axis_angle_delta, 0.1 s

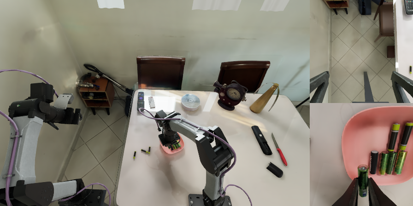R 273 -114 66, -2 -3 -100, 42 -91 2, 14. L 277 356 305, 48 1 -88, -1 -100 -2, 90. Camera -109 -49 885, 64 2 -76, 4 -100 0

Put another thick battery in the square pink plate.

right position: -0.1 0.0 -0.2; rotation: 0.50 0.42 -0.75 0.5; gripper: 0.8
left position: 0.0 0.0 0.0
